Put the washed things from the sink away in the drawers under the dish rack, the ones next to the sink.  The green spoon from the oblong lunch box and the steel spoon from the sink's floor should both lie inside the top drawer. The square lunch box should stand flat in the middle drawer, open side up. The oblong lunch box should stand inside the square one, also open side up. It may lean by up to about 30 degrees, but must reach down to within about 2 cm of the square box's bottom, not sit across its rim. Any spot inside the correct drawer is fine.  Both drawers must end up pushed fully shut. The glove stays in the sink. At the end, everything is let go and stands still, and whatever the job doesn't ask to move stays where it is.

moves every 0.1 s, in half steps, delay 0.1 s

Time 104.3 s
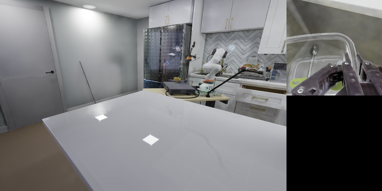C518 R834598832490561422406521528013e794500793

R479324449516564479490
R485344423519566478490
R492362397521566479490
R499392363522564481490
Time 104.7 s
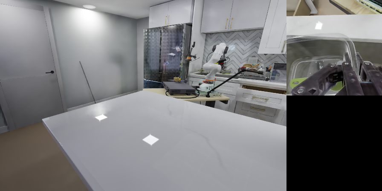C518 R834574824474570434424527558013e786487779

R502418342523560480490
R506450329524552480490
R505472324526546481490
R506492323526540481490
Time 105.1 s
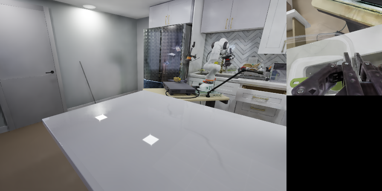C518 R839563799465579450448528581013e773476764

R507504325528532482490
R512514330528528482490
R516518334530526483490
R527522339528524482490
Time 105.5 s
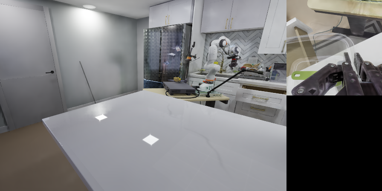C518 R843565770465587466467522592013e760472753

R538524344528524482490
R553526350528522482490
R564526355527522479490
R579528360527524479490
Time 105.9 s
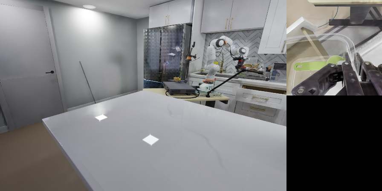C518 R849570744470594482483513598013e755471748

R589530363525524479490
R603536365524524480490
R616538366522524481490
R633540367522524481490
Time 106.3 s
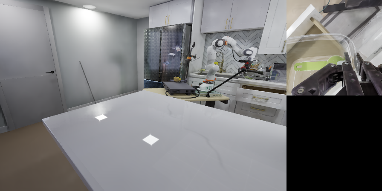C518 R857575724479598496498504600013e759472745

R644542368520524480490
R653544367520524480490
R659548368518522480490
R652546383515518482490
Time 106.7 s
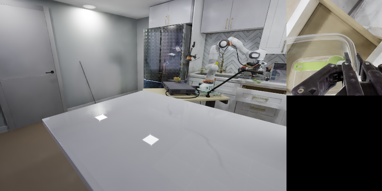C518 R875582702492599510517491598013e775476740

R645544395512516483490
R624536420510510487490
R607528439509506489490
R584516461506500492490
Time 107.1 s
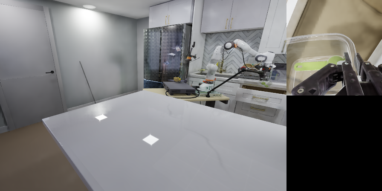C518 R889588688501599516527484595013e790482736

R566508475505498494490
R551502490503494497490
R540500499503494497490
R531498503503492499490
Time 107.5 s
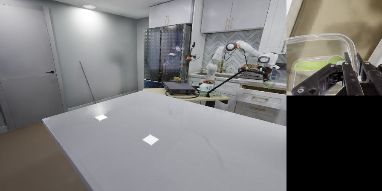C518 R894590684503599516529483594013e795485734

R525498507503492499490
R525498507503492499490
R523500506503492499490
R521500507503492499490
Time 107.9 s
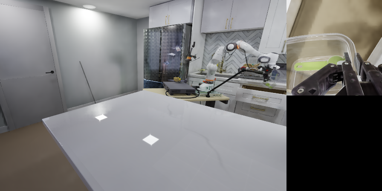C518 R896589684504599517528483595013e796486733

R515500505503494499490
R508500502
hold
hold
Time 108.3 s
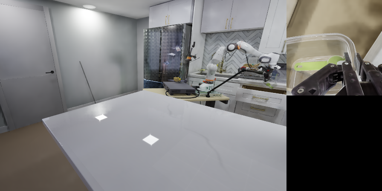C518 R898590685504598518525482595013e797487733

hold
R497498503
R498498504
R498498504
R497498503
R497498503
R497498503
R497498503
R510510498504508495490
R520522494509516491490
